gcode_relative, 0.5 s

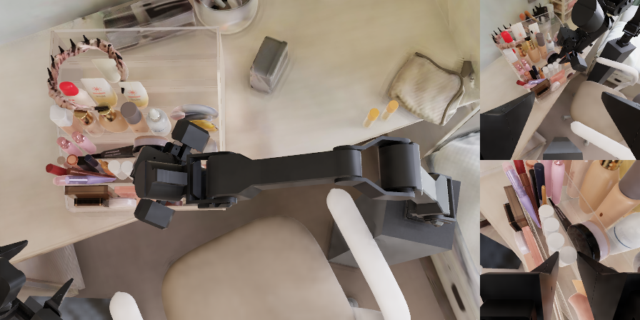R 226 68 120, 51 39 -77, 71 -70 12, 21. L 94 258 292, 42 -65 -63, -84 -54 0, 86. Camera -53 5 1179, 22 -8 -97, -34 -94 0

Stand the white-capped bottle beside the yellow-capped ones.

T1 G91 G1 X-7.4 Y-2.4 Z27.6 A0.0 B0.0 C0.0 S16.9
